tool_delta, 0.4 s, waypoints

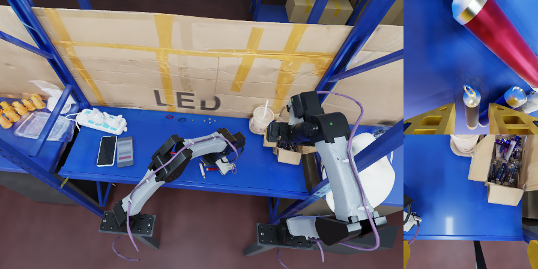R 307 654 410, 2 90 44, 100 1 -8, 93. L 52 948 468, -29 93 23, -66 -2 -75, 23. Camera 967, 2 85 53, 100 -2 0

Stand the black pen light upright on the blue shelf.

R500500500 L504500506502501499499
